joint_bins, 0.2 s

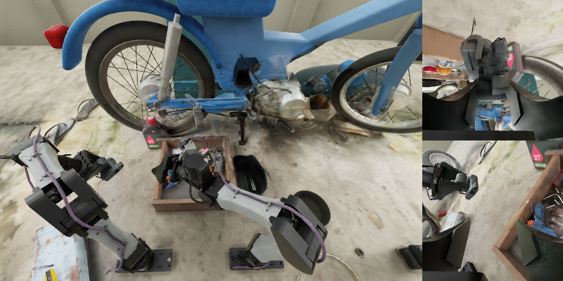R joints 49 80 45 23 -3 36, 271 145 228, 61 77 -19, 55 -59 -59, 76. L joints 49 105 97 -79 26 -84, 308 396 200, 36 -26 -90, 72 69 9, 44. Camera -91 -12 820, 64 -4 -76, -2 -100 3

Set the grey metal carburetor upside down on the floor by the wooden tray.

133 156 134 163 129 136 221 125 119 116 135 134 109 0
